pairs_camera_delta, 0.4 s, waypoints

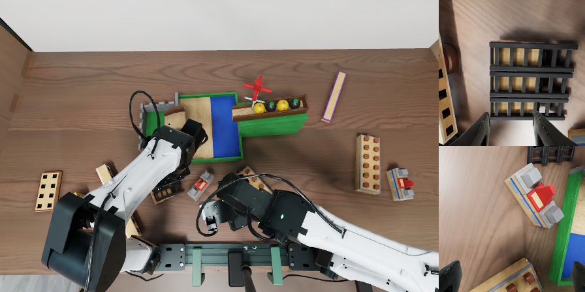R 18 142 653, -42 8 91, -25 -97 -3, 77. L -167 93 717, -40 35 85, 81 -29 51, 33. Camera 806, -2 -34 -94

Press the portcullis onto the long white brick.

R: position x=+0 y=+0 z=+0 rotation rx=-0.1 ry=+0.0 rz=+0.0 grip=+1 | L: position x=-16 y=+19 z=+23 rotation rx=-0.9 ry=-0.7 rz=+3.0 grip=-1
